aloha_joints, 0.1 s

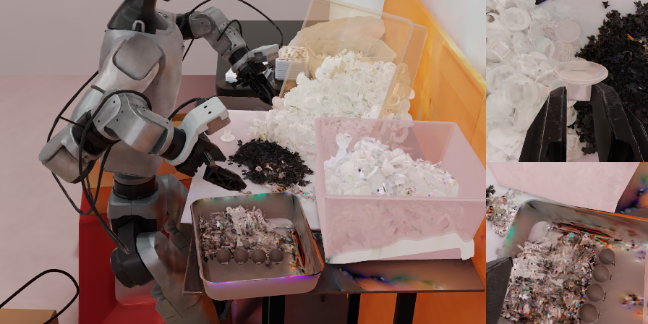R joints 28 -38 -71 -46 35 69 68, 160 -280 172, 74 33 -58, 37 -93 -6, 82. L joints 8 68 20 -44 -70 59 -8, 240 157 101, 59 -47 -66, -60 -80 3, 12. Camera 189 -1215 698, -1 88 -48, 100 1 0
[0.133, 1.191, 0.345, -0.768, -1.226, 1.022, -0.142, 0.15, 0.491, -0.668, -1.233, -0.806, 0.612, 1.203, 1.187, 1.00]

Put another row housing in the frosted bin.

[-0.349, 1.195, 0.024, -0.592, -1.294, 1.034, -0.158, 0.00, 0.491, -0.668, -1.233, -0.806, 0.612, 1.203, 1.187, 1.00]
